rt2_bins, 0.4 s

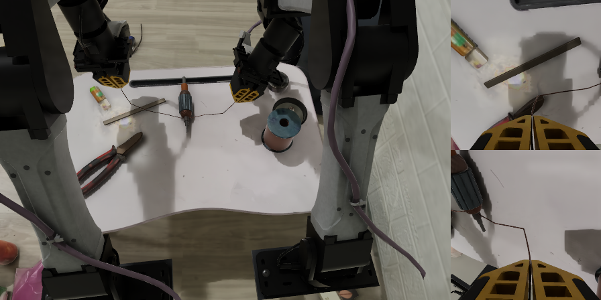R 362 -86 73, -24 46 -86, -9 -89 -45, 0. L 389 162 112, -11 -10 -99, -7 -99 10, 0. Camera -28 9 646, 42 -8 -91, -10 -99 4

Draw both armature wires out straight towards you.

0 115 132 130 132 95 107 255 109 127 133 127 74 133 255
